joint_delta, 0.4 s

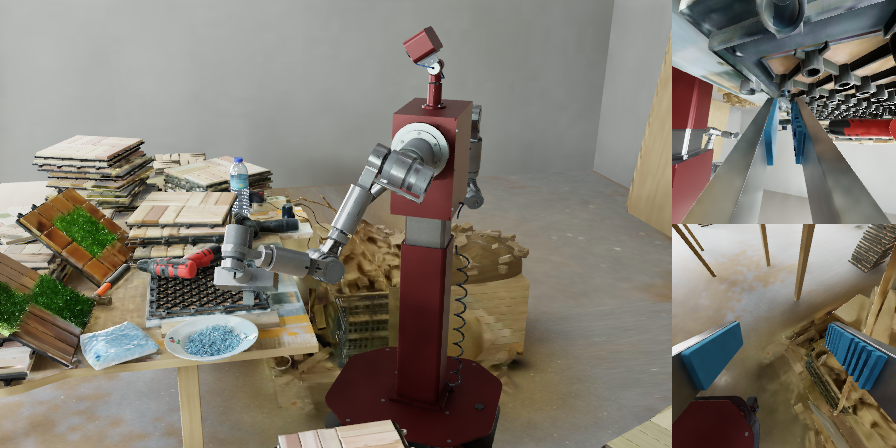R joints 92 -75 63 103 -11 -59 -143, 392 -378 -54, 72 -1 -70, -2 -100 -2, 74. L joints -111 -63 52 -78 -69 124 -94, 335 463 58, 21 -80 -56, 97 26 0, 11. Torso joints 83. Base. Camera -432 2032 868, 31 -89 -34, -94 -33 0

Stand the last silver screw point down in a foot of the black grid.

L499500497492500505487502 B500500500
